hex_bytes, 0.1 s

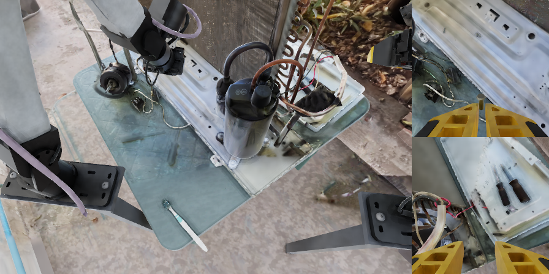R 363 447 414, -44 74 50, 90 41 18, 25. L -133 503 475, -3 84 54, 98 12 -15, 4. Camera 722, -6 89 45, 100 7 0

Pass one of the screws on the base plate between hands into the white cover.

7FE7597A2831837879B9981D8387787EA8828BEFB0
